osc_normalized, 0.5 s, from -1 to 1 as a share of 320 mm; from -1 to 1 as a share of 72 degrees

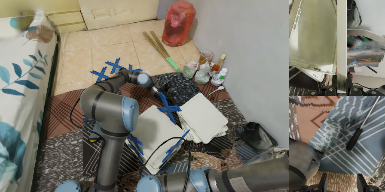R 94 -137 167, 11 -35 -93, 89 46 -7, 48. L 543 -143 112, -49 -83 -25, -13 -22 97, 15. Camera 28 -15 943, 57 10 -81, 17 -99 0

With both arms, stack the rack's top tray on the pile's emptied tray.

[0.071, 0.002, -0.173, 0.065, -0.010, -0.050, -0.09, 0.015, 0.026, -0.146, 0.100, -0.058, 0.001, 1.00]
